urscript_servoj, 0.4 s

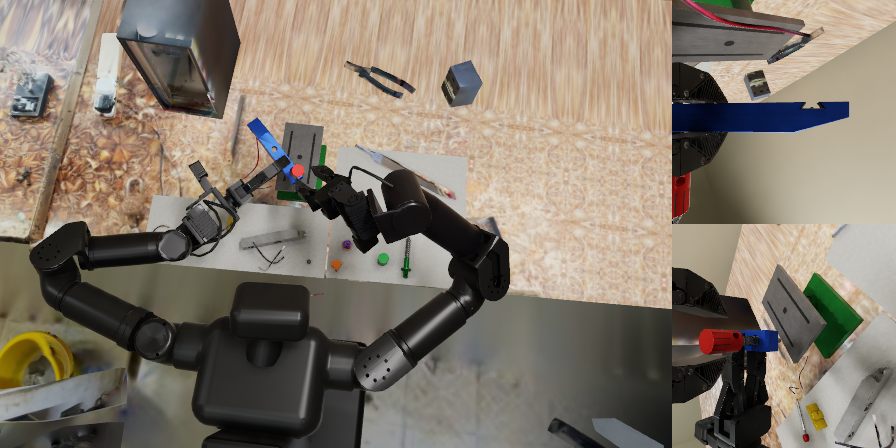R joints -94 -46 50 -114 27 -65 64, 414 -26 294, 52 56 -64, -73 69 1, 40. L joints 88 107 71 -145 146 -33 -1, 475 49 217, 72 -69 -2, -21 -24 95, 26. Camera -20 -146 1445, 28 3 -96, 13 -99 0
servoj([-1.6403, -0.8019, 0.8779, -1.9978, 0.4796, -1.1405, 1.1218]) # right
rq_move(156) # right
servoj([1.5367, 1.8741, 1.2419, -2.5327, 2.5551, -0.5806, -0.0154]) # left
rq_move(191) # left

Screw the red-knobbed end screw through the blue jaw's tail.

servoj([-1.6940, -0.8425, 0.9042, -1.9303, 0.4037, -1.2075, 1.1337]) # right
rq_move(146) # right
rq_move(255) # left
